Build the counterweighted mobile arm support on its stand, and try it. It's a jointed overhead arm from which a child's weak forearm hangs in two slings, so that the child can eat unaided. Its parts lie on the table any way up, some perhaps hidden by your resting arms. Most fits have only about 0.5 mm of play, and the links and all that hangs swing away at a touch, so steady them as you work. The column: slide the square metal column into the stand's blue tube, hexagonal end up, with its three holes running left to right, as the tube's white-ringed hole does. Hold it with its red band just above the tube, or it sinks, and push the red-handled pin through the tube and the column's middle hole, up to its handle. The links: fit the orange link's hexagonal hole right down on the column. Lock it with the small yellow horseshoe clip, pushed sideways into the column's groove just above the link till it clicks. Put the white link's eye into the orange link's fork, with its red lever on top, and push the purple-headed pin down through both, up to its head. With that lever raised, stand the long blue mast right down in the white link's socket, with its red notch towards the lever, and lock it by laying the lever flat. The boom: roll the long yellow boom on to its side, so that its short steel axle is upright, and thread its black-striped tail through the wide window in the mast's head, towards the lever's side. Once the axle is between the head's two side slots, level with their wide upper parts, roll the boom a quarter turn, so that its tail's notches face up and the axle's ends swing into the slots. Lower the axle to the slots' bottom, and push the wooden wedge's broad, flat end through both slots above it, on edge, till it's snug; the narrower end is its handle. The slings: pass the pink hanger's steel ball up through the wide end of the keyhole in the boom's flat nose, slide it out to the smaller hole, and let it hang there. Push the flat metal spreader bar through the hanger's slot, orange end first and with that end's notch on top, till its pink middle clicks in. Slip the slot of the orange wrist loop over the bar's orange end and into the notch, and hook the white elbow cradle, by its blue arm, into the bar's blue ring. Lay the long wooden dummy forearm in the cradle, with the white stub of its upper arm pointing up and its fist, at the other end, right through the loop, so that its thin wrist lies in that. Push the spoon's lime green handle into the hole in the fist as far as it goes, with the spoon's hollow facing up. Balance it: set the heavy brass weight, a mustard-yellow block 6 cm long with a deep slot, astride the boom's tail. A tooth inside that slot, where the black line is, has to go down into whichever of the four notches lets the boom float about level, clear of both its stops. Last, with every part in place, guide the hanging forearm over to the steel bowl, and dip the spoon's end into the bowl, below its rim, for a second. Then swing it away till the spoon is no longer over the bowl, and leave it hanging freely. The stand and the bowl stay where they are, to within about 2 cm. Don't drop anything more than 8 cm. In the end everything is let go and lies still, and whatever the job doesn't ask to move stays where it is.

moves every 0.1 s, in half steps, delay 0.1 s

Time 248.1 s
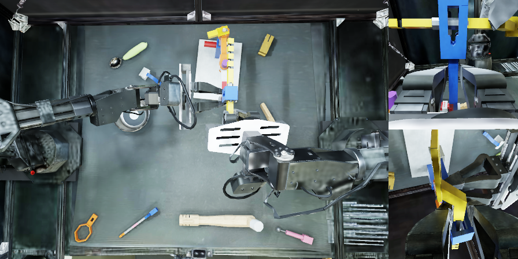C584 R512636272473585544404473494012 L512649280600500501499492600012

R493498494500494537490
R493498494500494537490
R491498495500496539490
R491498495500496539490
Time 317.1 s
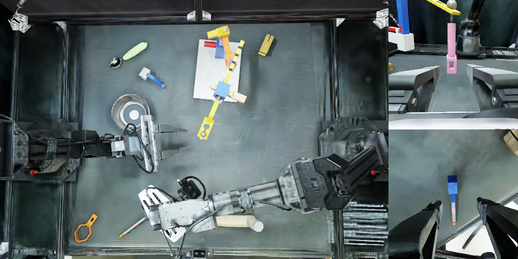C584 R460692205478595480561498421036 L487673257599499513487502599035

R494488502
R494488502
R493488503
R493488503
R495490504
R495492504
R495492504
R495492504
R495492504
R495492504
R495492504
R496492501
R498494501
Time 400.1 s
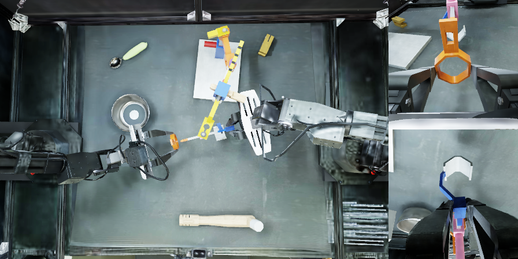C584 R513673267465593494525503403012 L478688256589537528475488596043

L513508501
L512510502
L512510502
L507508502
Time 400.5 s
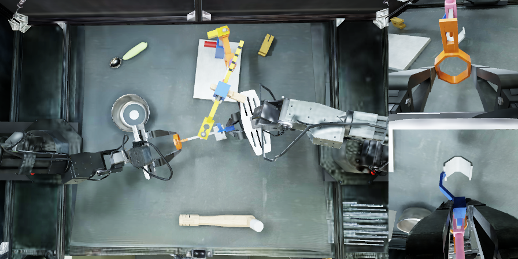C584 R513673267465593494525503403012 L480688255589537528474488596043

L503508503
L501508502
L501508502
L501508502
L501508502
L501508502
L501508502
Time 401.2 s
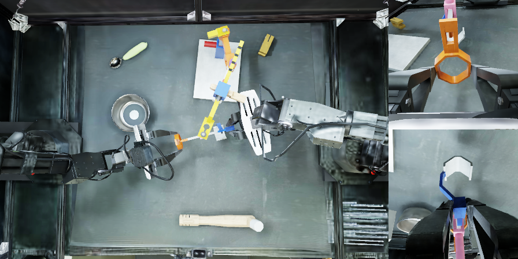C584 R513673267465593494525503403012 L481688256589537528475488596043

L503504501
hold
hold
hold
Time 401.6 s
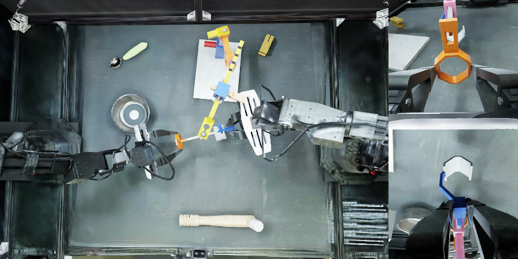C584 R513673267465593494525503403012 L481689256588537528475488596043

hold
L505502502
L512504502
L514504503
L514502503
L514500503
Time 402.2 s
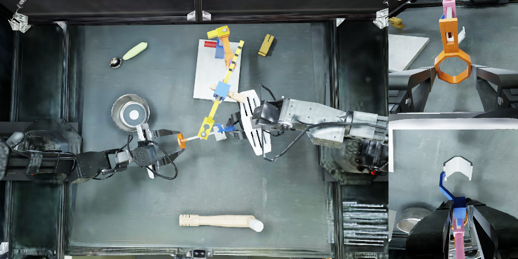C584 R513673267465593494525503403012 L483689256588537528475487596043

L514500503
L510502503
L505502502
hold
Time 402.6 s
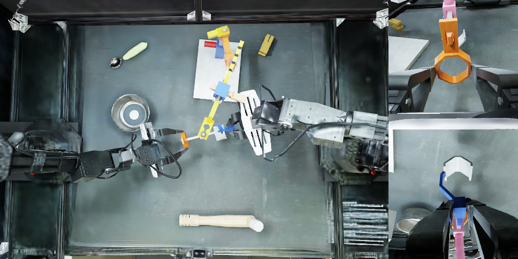C584 R513673267465593494525503403012 L485689257589537528475487596043

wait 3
L503502501
L505504502
L508506503
L507508502
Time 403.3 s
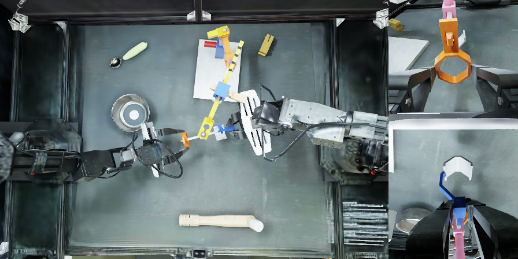C584 R513673267465593494525503403012 L486689257589537528475487596043

L504508500
L503506501
hold
hold
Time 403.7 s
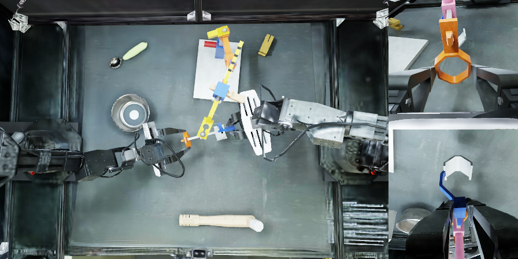C584 R513673267465594494525503403012 L487690257588537528475487596043

hold
hold
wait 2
L500500500500500500519
L500500500500500500519
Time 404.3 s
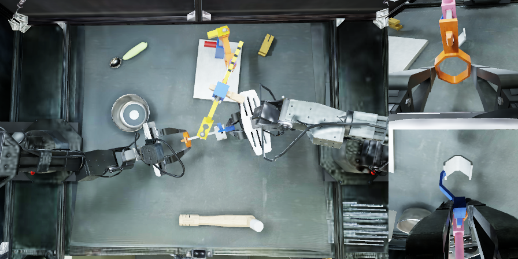C584 R513673267465594494525503403012 L487690257589537528475487596044

L500500500500500500517
hold
hold
hold
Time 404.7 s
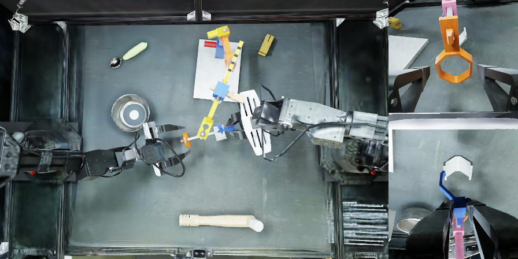C584 R513673266465593494525503403012 L487691257588537528475487596061

hold
L497496497
L495494498
L483490494
L470482488
L457468485
L453456480
L464438484
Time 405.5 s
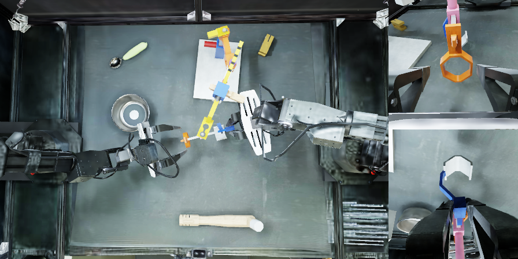C584 R513673267465593494525503403012 L483686257589536529474488596061

L473430487498502501500
L488422492493502498475
L500418494488504496475
L516418496487504494485
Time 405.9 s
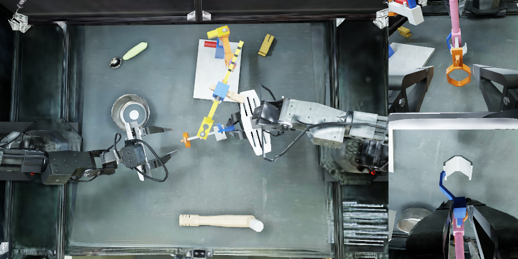C584 R513673267465593494525503403012 L479674256589537528474490596044

L525422503489504494500
L539450506491502495500
L551472510494502496500
L558496511
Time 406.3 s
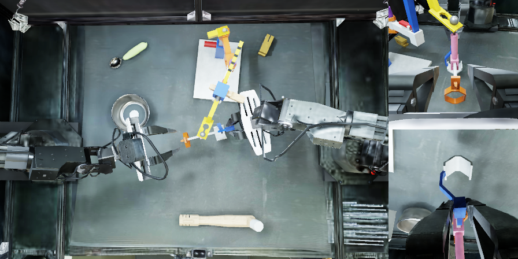C584 R513673267465593494525503403012 L483663256590536524476497597037

L558510509
L546512508
L539510506
L535504506
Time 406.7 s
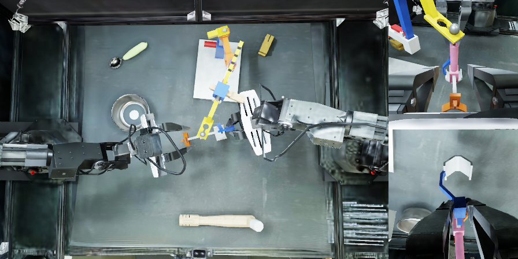C584 R513673267465593494525503403012 L491665258590536523476498597037

L530504505
L525502503
L517500504
L515498505
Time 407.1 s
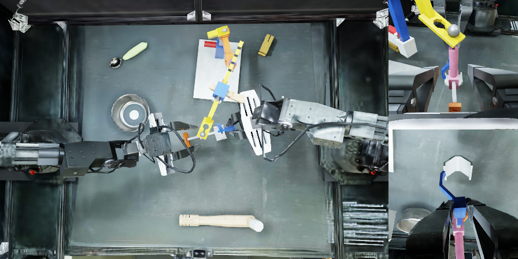C584 R513673267465593494525503403012 L496666259590536523476498597037

L519498503
L519500505
L519500503
L513498501
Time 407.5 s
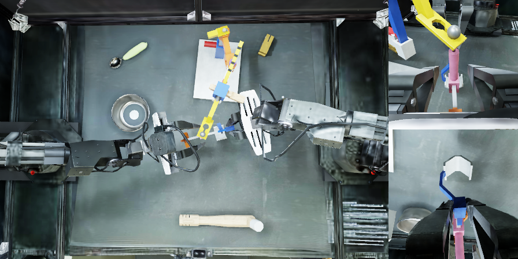C584 R513673267465593494525503403012 L498667259590536523476498597037

L511496500
L507494502
L507492502
L504492500
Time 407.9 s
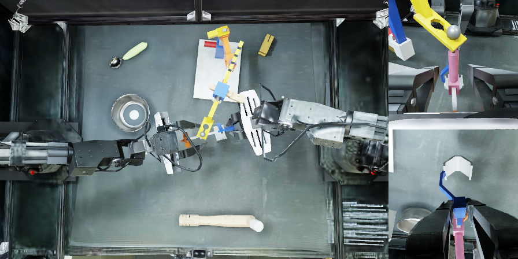C584 R513673267465593494525503403012 L499668260590536523476498597037

L504494500
L504494500
L504494500
L504494500
L504494500
L503496501
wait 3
L502498499500500500463
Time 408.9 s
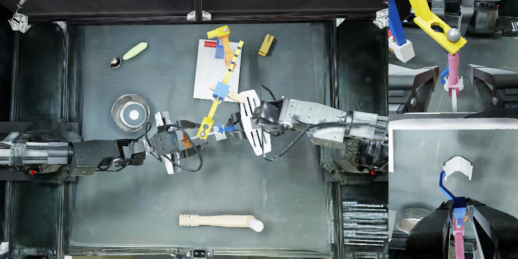C584 R513673267465593494525503403012 L499667260591535523476497597037

L502498499500500500463
L500500500500500500478
L499500498500502500491
L500500500500500500491
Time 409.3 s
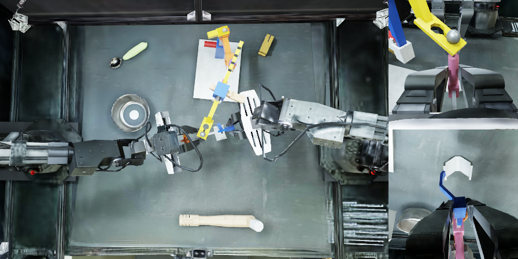C584 R513673267465593494525503403012 L499667260591535523476498597009

L500500500500500500491
hold
hold
R500500500500500500526
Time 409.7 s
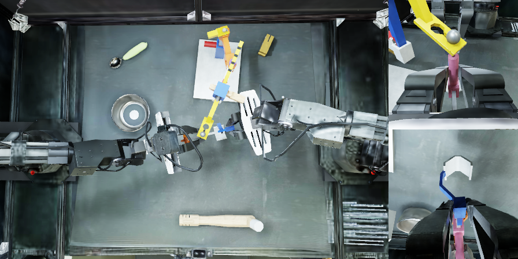C584 R513673267465593494525503403012 L499667260591535523477498597009

R500500500500500500526
R500500500500500500520
hold
hold
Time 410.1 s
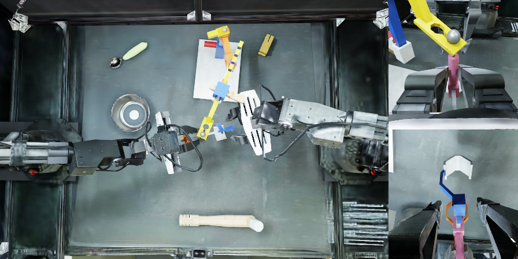C584 R513673267465593494525503403036 L499667260591535523477498597009

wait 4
R505494502
R512488504
R524472506
R533462508
R542468503506494498500
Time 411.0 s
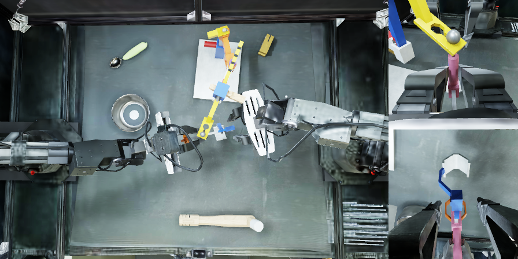C584 R515670266465593494526503403036 L499667260591535523477498597009

R541476495509488496500
R539494480516476496500
R533506470522468496500
R529514460524462495500
